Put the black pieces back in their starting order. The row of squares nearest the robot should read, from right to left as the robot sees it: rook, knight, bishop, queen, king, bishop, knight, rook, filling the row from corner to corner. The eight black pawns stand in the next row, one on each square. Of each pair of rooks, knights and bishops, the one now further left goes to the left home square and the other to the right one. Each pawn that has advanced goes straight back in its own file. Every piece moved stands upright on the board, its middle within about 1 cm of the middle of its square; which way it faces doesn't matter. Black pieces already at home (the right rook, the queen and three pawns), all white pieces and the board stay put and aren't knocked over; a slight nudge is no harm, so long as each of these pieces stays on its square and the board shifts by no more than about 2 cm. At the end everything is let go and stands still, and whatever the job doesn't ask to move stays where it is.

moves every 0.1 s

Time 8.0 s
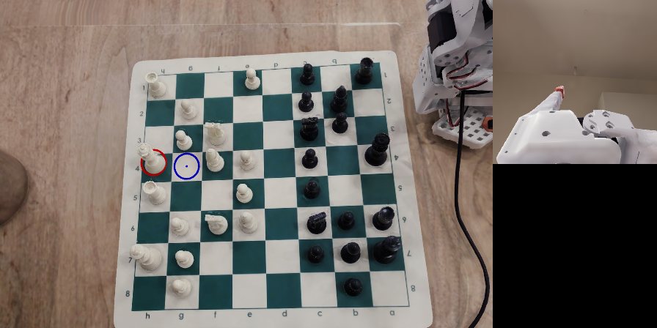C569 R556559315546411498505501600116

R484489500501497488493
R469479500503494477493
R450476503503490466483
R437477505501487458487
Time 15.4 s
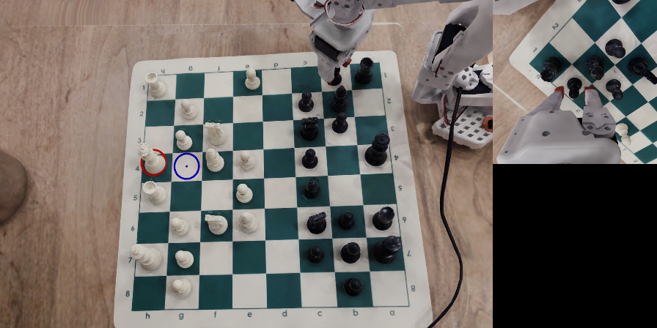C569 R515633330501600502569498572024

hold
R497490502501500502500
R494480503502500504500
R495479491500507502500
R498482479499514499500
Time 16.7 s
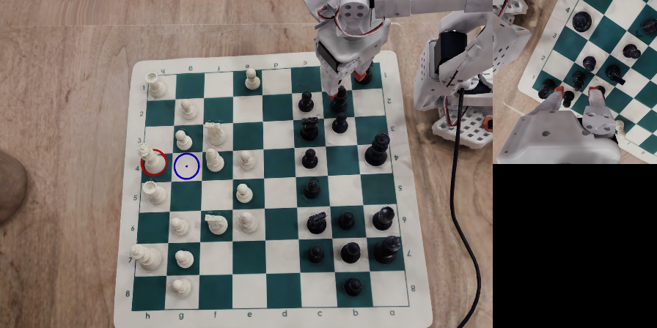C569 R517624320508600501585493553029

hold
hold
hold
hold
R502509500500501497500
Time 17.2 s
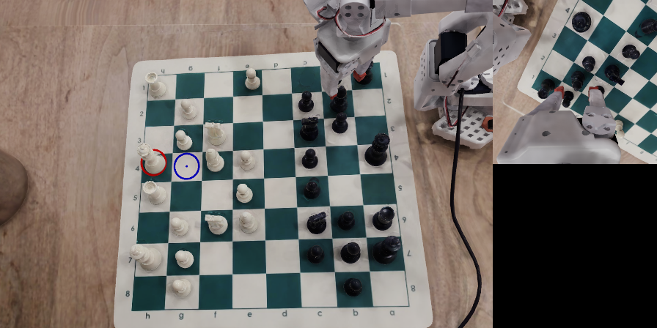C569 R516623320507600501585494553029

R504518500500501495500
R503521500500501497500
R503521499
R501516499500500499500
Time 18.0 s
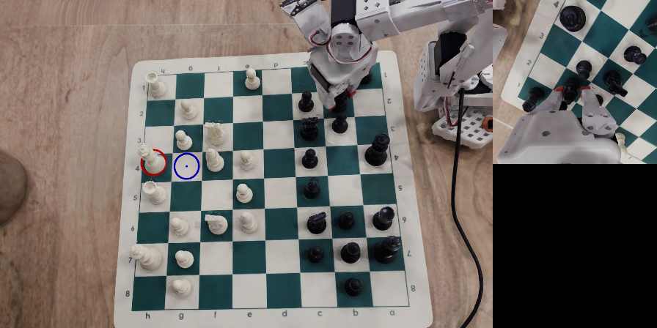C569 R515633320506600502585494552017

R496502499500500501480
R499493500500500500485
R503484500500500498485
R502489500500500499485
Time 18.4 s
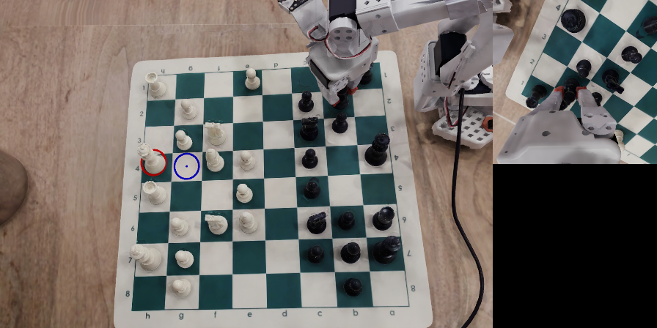C569 R515629319508600502585492552015

R498496500
hold
R500500500
hold
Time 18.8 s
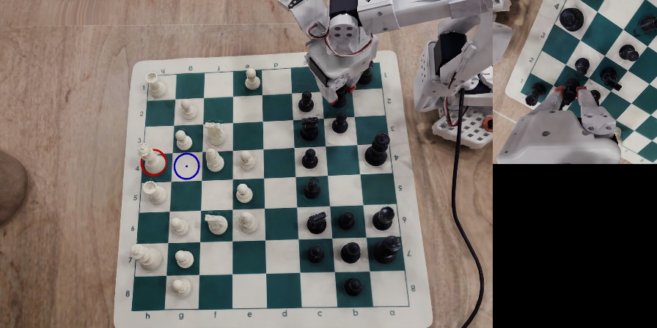C569 R515629319507600502585493552015

hold
R512500493500495498490
R523500485500490496490
R527505479501488494490
R526508477503487493490
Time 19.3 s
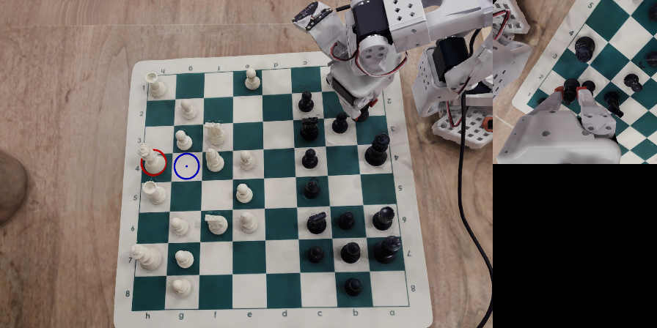C569 R522629313511599504577489562015

R516510486502491495490
R505510496501496498490
R501508500500500500508
R501506500
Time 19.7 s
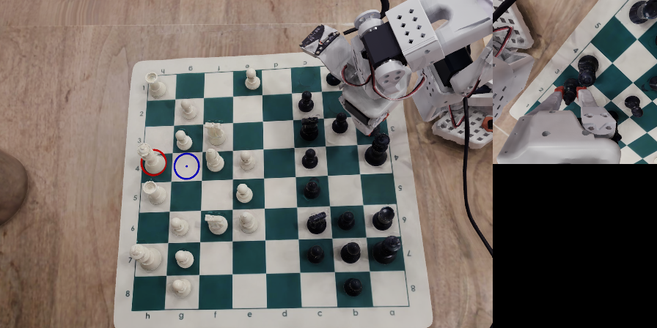C569 R524632310512599505574488567015

R503504503500501499515
R505503505500501499515
R504502504500500499511
R502501502
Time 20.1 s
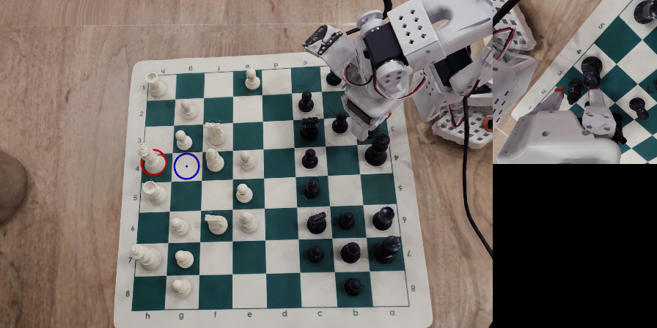C569 R525633311513599505574487566029

R502501501
R502501502
R502501502
R501501501
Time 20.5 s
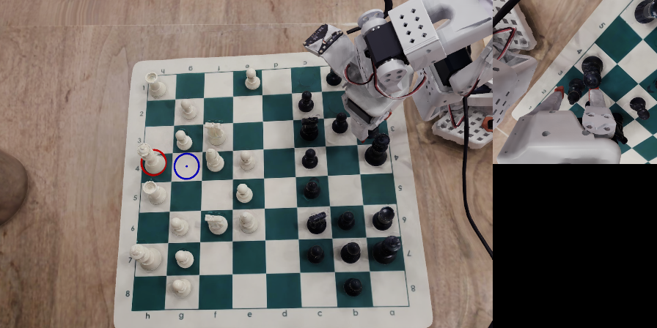C569 R525633311513599505574487566029

hold
hold
R497493500499500502500
R493485499499499505500
R495480499499500503500
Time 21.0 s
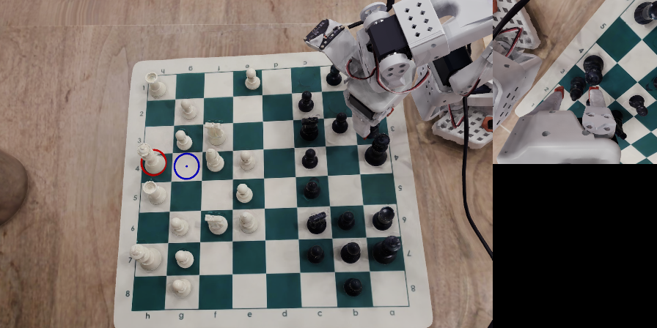C569 R525630311513599505574487566029

R499478500500501501500
R490484500497484501500
R478490500495467502500
R471496500495459502496
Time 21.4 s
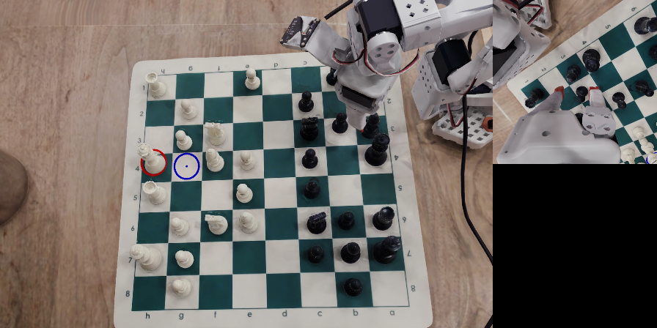C569 R522624311511599504554490584029

R466500499495455504500
R466503499497459506494
R467505499498463507500
R481503499499480504500
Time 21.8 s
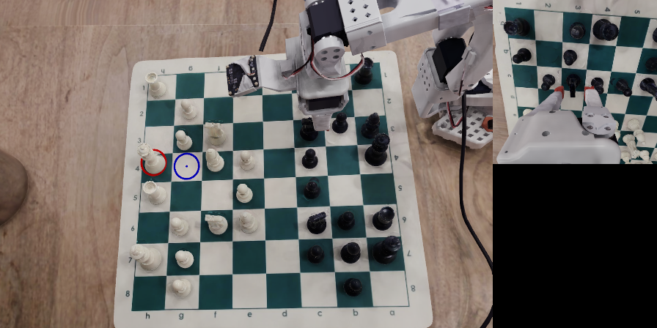C569 R508625311501600502490498600024

R494501500500497501500
R497499500
R497499500
R498499500
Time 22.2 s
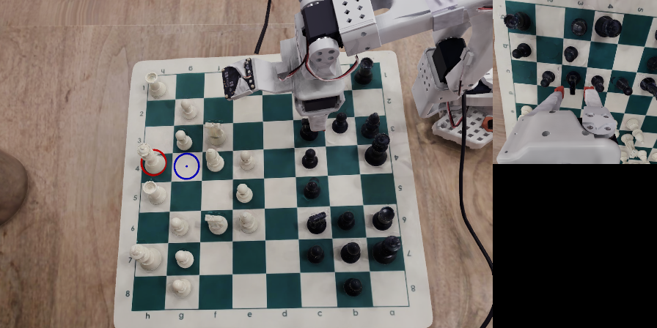C569 R507625310500600502489498599023

R498500500
hold
R501509500500500499500
R504518501500501497500
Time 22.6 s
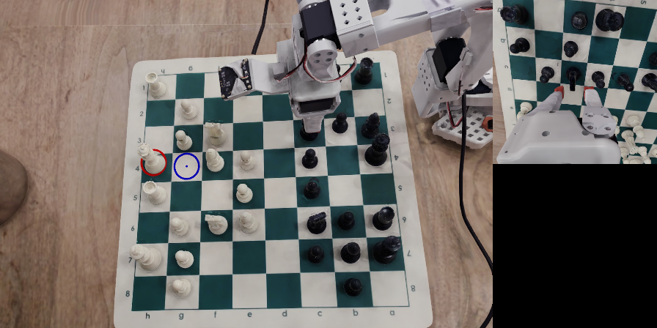C569 R506625310498600502489498599023

R504519501500501496500
R502516500500500498500
R501509495500500500485
R502503492500500500485
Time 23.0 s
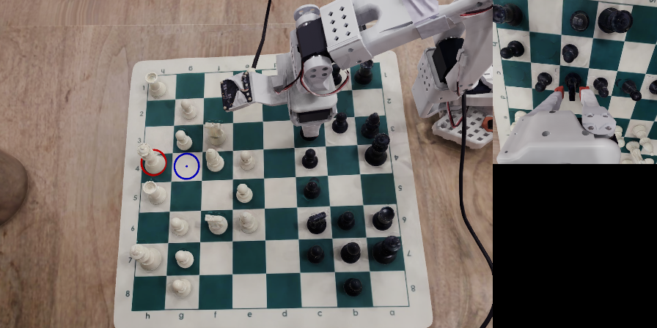C569 R505631310499600502489498599014

R500501492500499501482
R499501494500499501490
R501492497500499500493
R503483498500499499493
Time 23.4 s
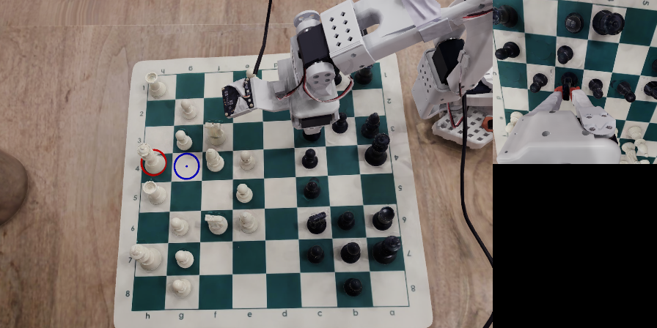C569 R506630309501600502489498599007

R502488498500500499493
R499495498
R501498498
R501499498
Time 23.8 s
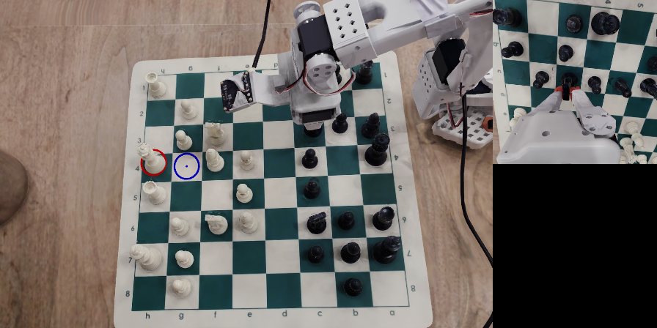C569 R506628309500600502489498599007

hold
hold
hold
hold
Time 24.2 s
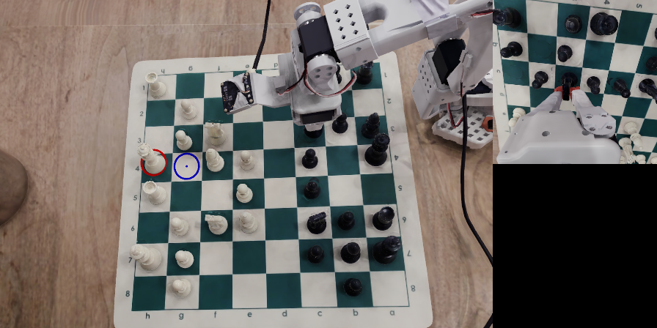C569 R506628308500600502489498599007

hold
hold
R507501514500514501493
R514501528500529501493
R526502529500539500493
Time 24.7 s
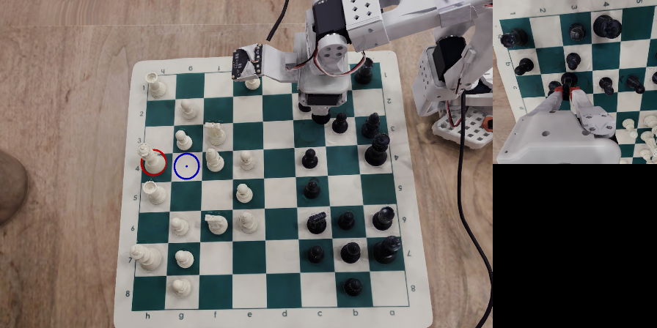C569 R510627314499600502515498599007

R532501523500542501493
R534504513500537500493
R536507504500533499493
R522509501500518499493
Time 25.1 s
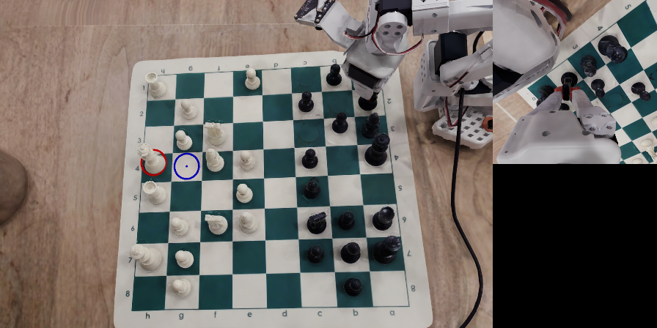C569 R523629319500600502560498580007

R507510501500505499493
R502509501500501499507
R501507501
R503504503500501499515
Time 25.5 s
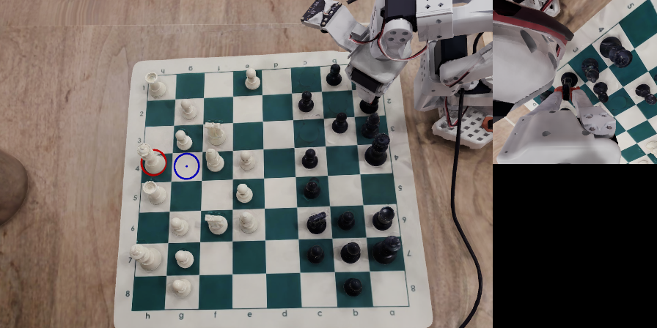C569 R523631319499600502562499578009

R506502506500500498515
R504501505500500499511
R503501502
R503502500
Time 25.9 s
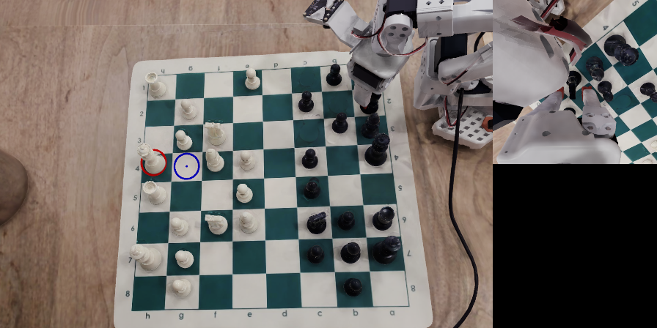C569 R524631320498600502563499578021

R503502501
R502502501
R502502500
R502501500
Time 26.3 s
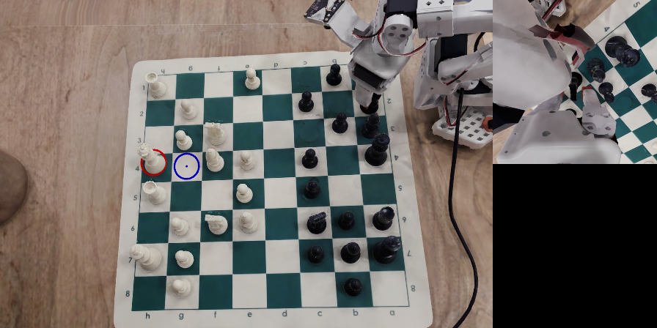C569 R524631320499600502563499578021

hold
hold
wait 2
R497489501500500501500
R494477501501500504500
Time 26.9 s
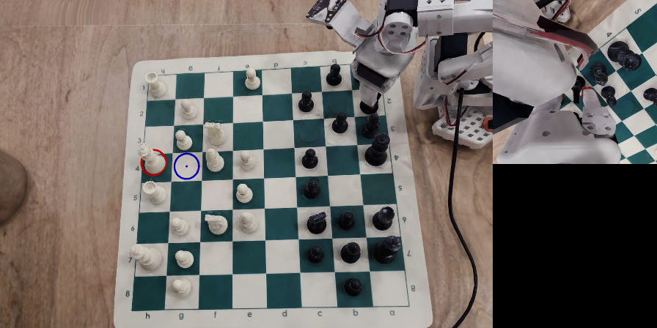C569 R525629320502600502563497578021

R488478504500500502500
R486484506500500497500
R477495502499500496500
R465503498
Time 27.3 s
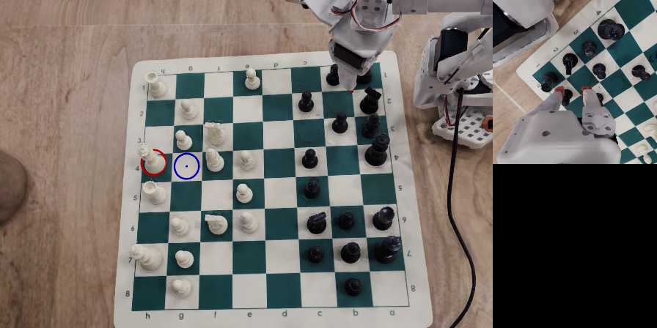C569 R517624322503600502562497578021

R462507496500500501500
R462509495501500503500
R478506496
R494502498
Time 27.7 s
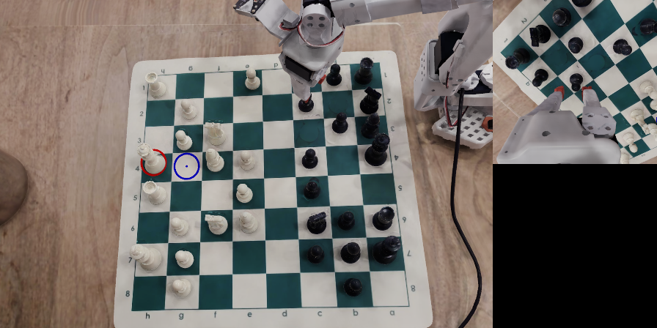C569 R506627321501600502562498578021

R498500498
R497499498
R498500498
R497499498
R499500499
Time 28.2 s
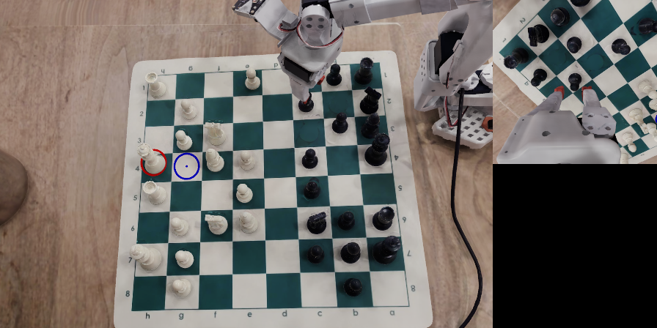C569 R506627321500600502562498578021

hold
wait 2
R502508501500500498500
R504517503500501496500
R503517502500501497500
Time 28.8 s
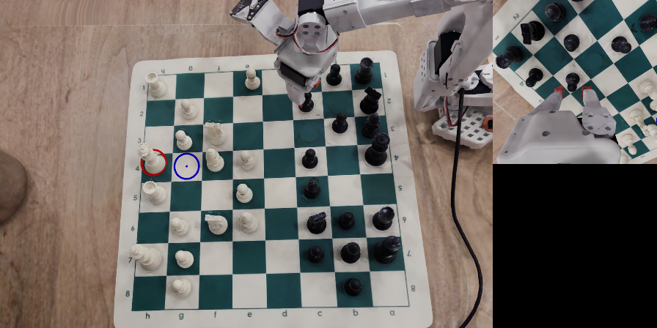C569 R505630321499600502562498578021

R502515501
R498507498500500500491
R496502496500500501491
R495501496500499502481
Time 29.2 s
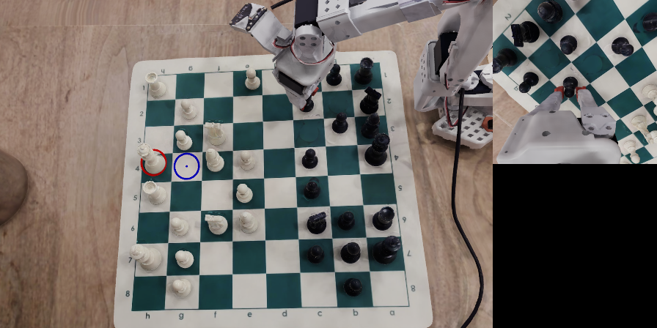C569 R504633320500600502563498578014

R496500498500499502485
R500491499500500500490
R502483499500500498490
R501488500500500499490
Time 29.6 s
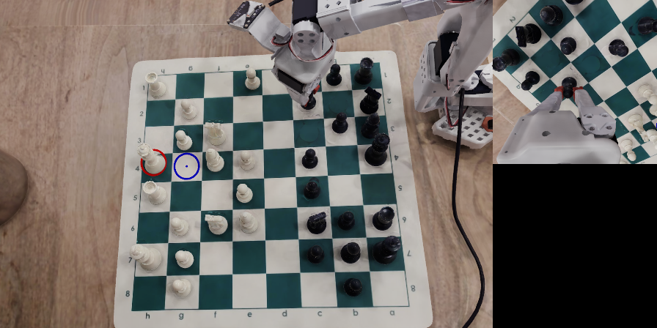C569 R505630319501600502562497578011

R499495501
hold
hold
hold
R512500502500506500490
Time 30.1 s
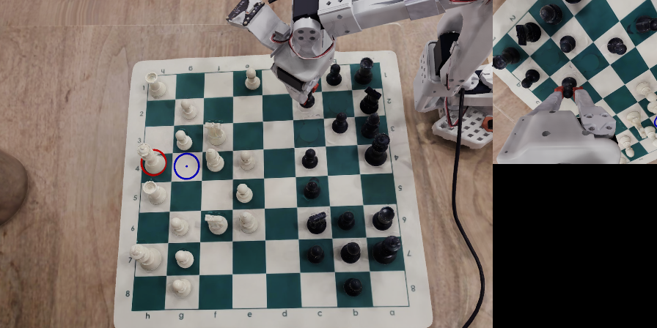C569 R505629319500600502563498577011

R523501502500511499490
R528504502500513499490
R527506502500513500490
R516509502500508500490
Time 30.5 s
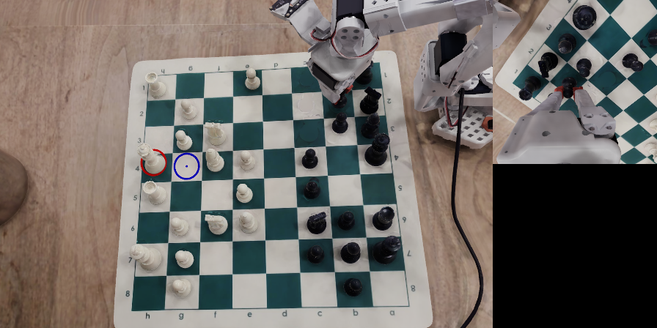C569 R514631320501600502574498567011

R505510501
R502508501500501499507
R501506501
R502503503500501499514
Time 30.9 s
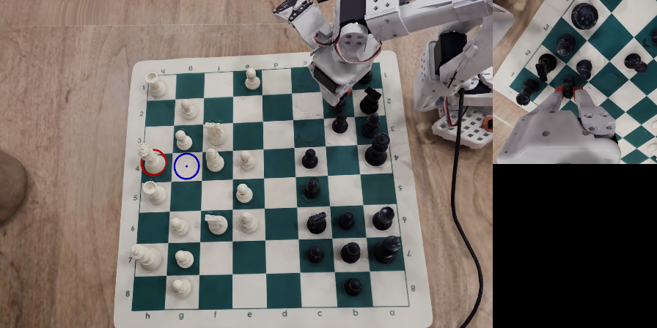C569 R514632320499600502575499567011

R503501504500500500514
R502501504500500500510
R501501502
R501501501
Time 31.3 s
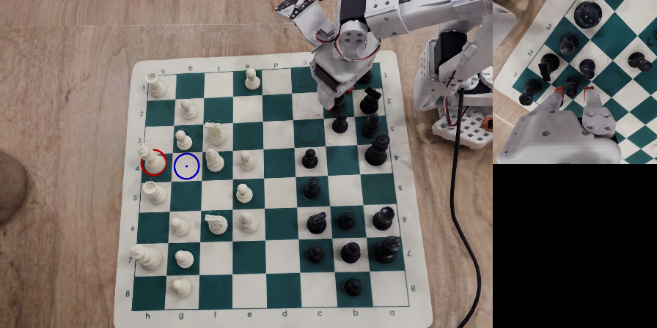C569 R515633321500600502575499566024

R502501501
hold
hold
hold
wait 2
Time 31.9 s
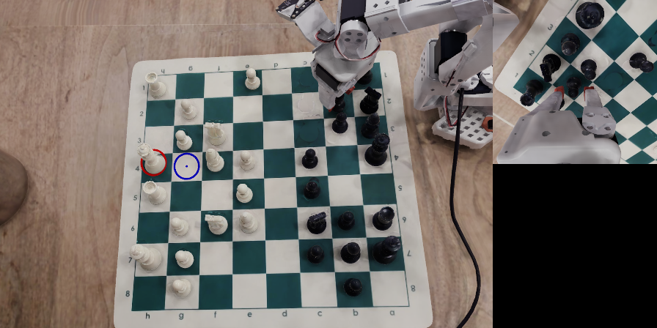C569 R515633321500600502575498566024

hold
hold
R497490500500500502500
R494480501501500504500
R494481491500498502500
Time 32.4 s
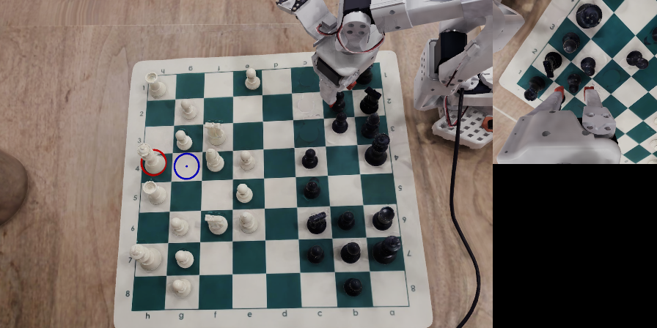C569 R515629320500600502575499566024

R495485481500497499500
R488492469500495499500
R482498462500494500500
R482503462500494500500
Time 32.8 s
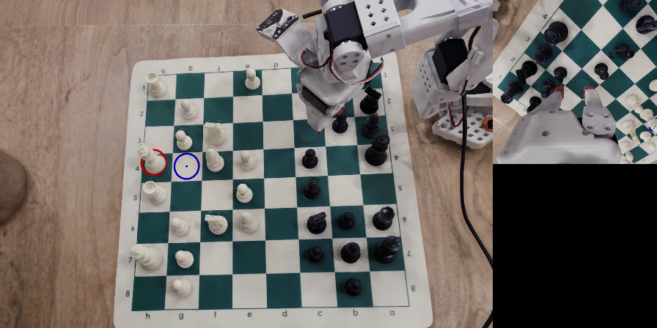C569 R510626309500600502572498570024

R481504465500494501500
R489502479500497500500
R498501492
R499499498
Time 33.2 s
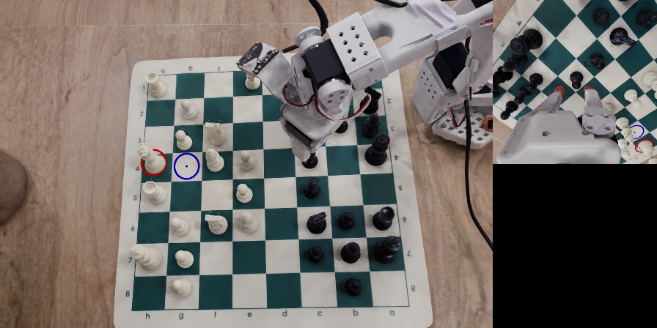C569 R506627302500600502569499572024

R499499498
R499499498
R499499498
R499499498
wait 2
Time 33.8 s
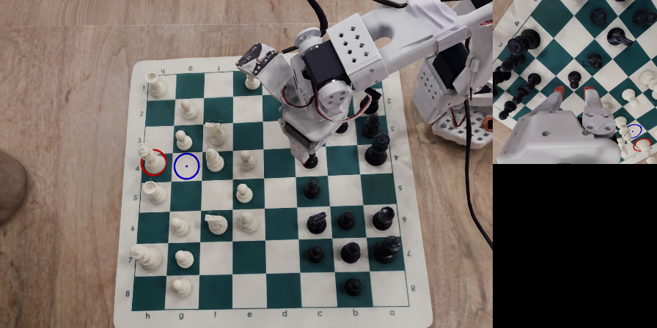C569 R506627302499600502569499572024

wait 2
R502509501501500498500
R504517501501499497500
R503516501
R502514501500500499500
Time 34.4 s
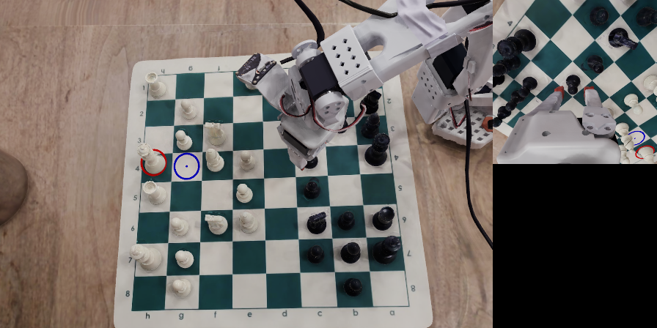C569 R505632302499600502569499572024

R497507498500500501488
R495502495500500501488
R495500496499500502480
R495500497499500502486
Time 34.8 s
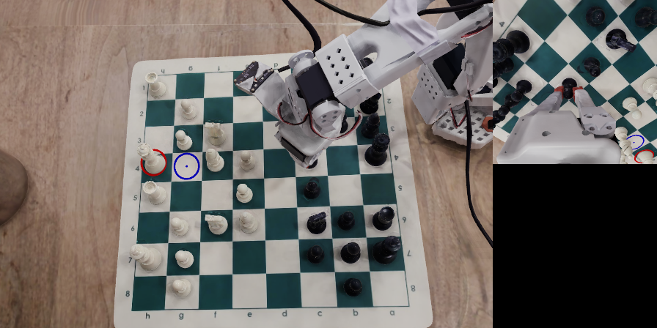C569 R504633301499600502569500572011

R498491499500500500490
R502483501500500499490
R502488501500499500490
R499495500
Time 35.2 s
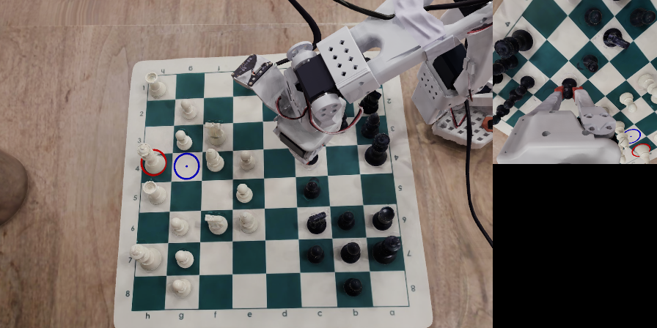C569 R505630301500600502569499572011

hold
hold
hold
hold
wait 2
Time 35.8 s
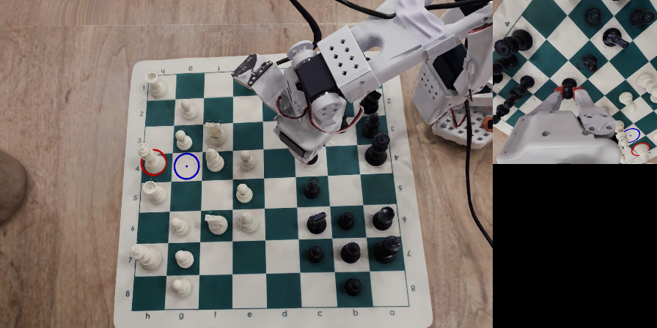C569 R505629301499600502569499572011

hold
R511500500500497499490
R523501501500494499490
R529505501501494498490
R527507501500495499490
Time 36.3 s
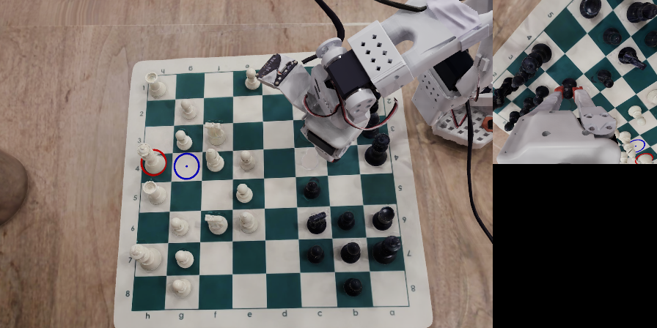C569 R513630301500600502564498576011

R516509500500497499490
R506511500
R502509500500500499508
R501506500
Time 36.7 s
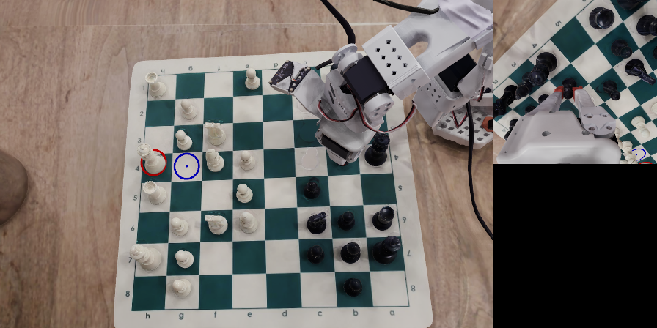C569 R515632301498600501562500578011

R501504502500501500514
R501502504500501500514
R501501504500501500510
R500501502
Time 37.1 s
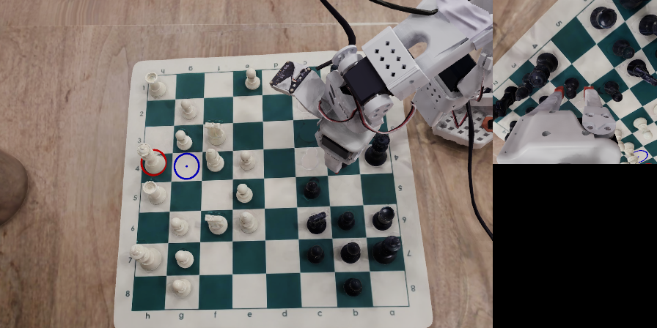C569 R515633301499600502563500578023

R501501502
R502502502
R501502502
R501502502
hold
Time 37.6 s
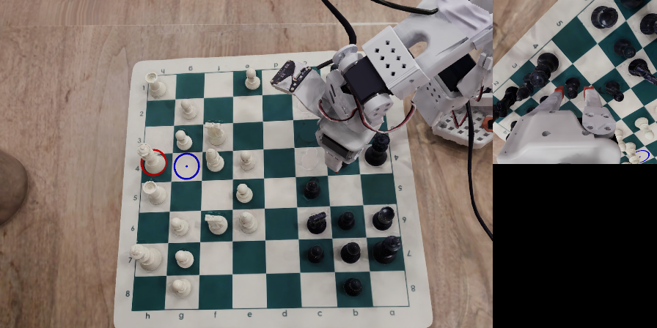C569 R515633301499600502563500578023

hold
hold
hold
R498490499499500501500
